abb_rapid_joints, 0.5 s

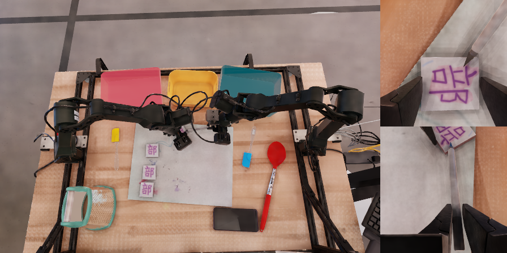R joints -18 99 51 -12 -10 -15, 93 -81 60, -1 53 -85, 100 0 -1, 8. L joints 11 119 74 -30 -6 -19, 93 45 20, 15 -26 -96, -86 -51 0, 53. Camera -220 -9 972, 33 1 -94, -3 -100 -2
T_ROB_R: MoveAbsJ [-17.5,99.2,51.3,-12.1,-9.9,-15.3], vmax, fine, tool0;
T_ROB_R: g_MoveTo 7.9;
T_ROB_L: MoveAbsJ [10.9,118.7,73.9,-30.0,-5.9,-19.5], vmax, fine, tool0;
T_ROB_L: g_MoveTo 52.6;

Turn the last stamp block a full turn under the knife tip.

T_ROB_R: MoveAbsJ [-17.5,99.4,51.5,-12.4,-9.7,-15.3], vmax, fine, tool0;
T_ROB_R: g_MoveTo 0.5;
T_ROB_L: MoveAbsJ [17.3,120.6,77.4,-34.3,9.6,37.3], vmax, fine, tool0;
T_ROB_L: g_MoveTo 41.4;
